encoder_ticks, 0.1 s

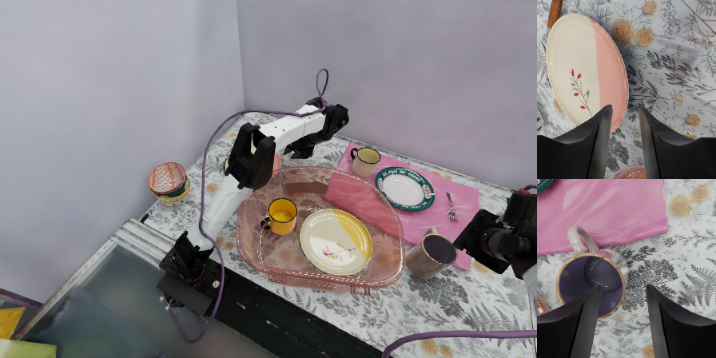R joints 1 74 59 -36 8 14, 327 -312 160, 63 -14 -76, -25 -97 -4, 44. L joints -22 140 135 -78 -40 -30, 471 226 114, 32 58 -75, 30 -81 -50, 27. Camera -123 4 726, 57 29 -77, 46 -89 1
2064,2894,2718,1636,2142,2213,44,1802,3642,3586,1155,1587,1703,27

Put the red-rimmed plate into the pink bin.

2064,2894,2718,1636,2142,2213,45,1814,3691,3622,1117,1553,1670,28
